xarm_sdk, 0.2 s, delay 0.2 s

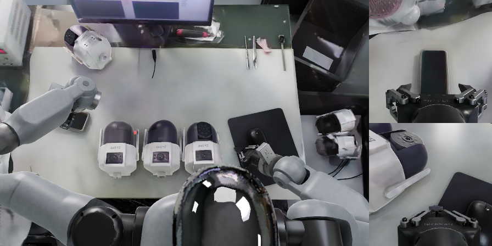R 316 -143 9, 46 43 -77, 67 -74 -1, 0. L 431 483 76, 12 42 -90, 96 -27 0, 102. Camera -15 49 1288, 32 0 -95, 1 -100 0
right.set_servo_cartesian([315.5, -142.5, 8.6, -179.0, -39.2, 41.6])
right.set_gripper_position(0)
left.set_servo_cartesian([430.8, 483.3, 76.1, 179.9, -26.1, 74.6])
left.set_gripper_position(850)

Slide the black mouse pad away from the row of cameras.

right.set_servo_cartesian([333.5, -162.6, 4.6, -179.9, -38.8, 42.1])
left.set_servo_cartesian([430.9, 483.2, 76.1, 179.9, -26.1, 74.5])
